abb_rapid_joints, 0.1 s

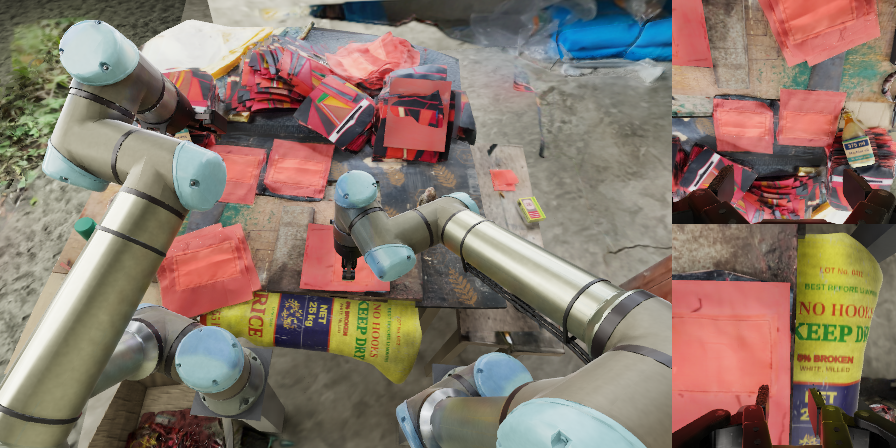R joints 121 -100 128 -119 -90 -60, 253 26 136, 0 0 -100, -100 -2 0, 35. L joints 73 -127 111 -105 -81 -15, 377 350 435, 51 2 -86, -3 100 0, 88. Camera -170 34 955, 56 3 -83, 8 -100 2
T_ROB_R: MoveAbsJ [120.7,-99.6,128.0,-119.0,-90.1,-59.7], vmax, fine, tool0;
T_ROB_R: g_MoveTo 34.8;
T_ROB_L: MoveAbsJ [73.4,-126.7,111.2,-104.6,-81.2,-15.4], vmax, fine, tool0;
T_ROB_L: g_MoveTo 87.6;

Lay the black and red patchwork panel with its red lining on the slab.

T_ROB_R: MoveAbsJ [121.0,-104.4,121.5,-107.7,-90.0,-59.4], vmax, fine, tool0;
T_ROB_R: g_MoveTo 34.9;
